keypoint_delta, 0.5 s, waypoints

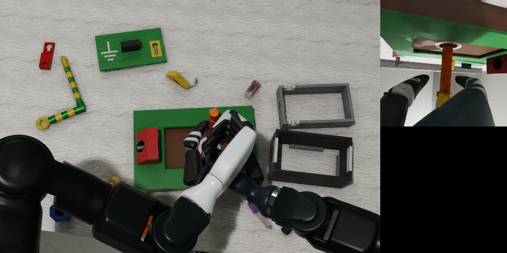R 49 912 283, -25 46 85, -95 4 -31, 38, tips -6 63 201, 0 116 198, -12 80 139, -35 88 135, -57 99 133. L 37 803 295, -34 41 84, 92 -5 40, 16, tips -15 90 186, -7 160 172, 5 111 123, 28 117 119, 51 127 115. Camera 1006, 0 94 33, 100 0 0

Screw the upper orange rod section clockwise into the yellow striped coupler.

R494502515496501499504498503t500501500 L500500500485501494515499507t500500500i500499500
